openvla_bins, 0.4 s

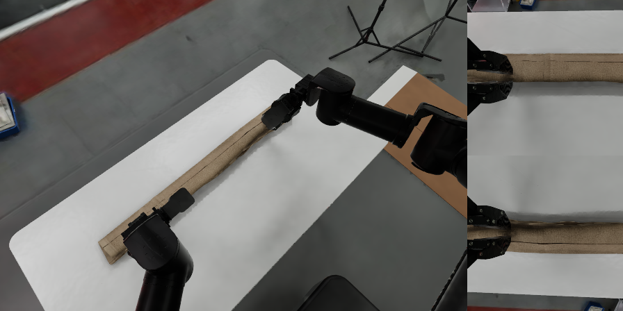R 121 -113 1054, -28 24 93, -65 -76 0, 11. L -255 219 852, -27 25 93, 65 76 -1, 11. Camera 888, 0 -53 -85

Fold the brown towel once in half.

131 132 130 128 128 128 0 130 132 130 128 128 128 0
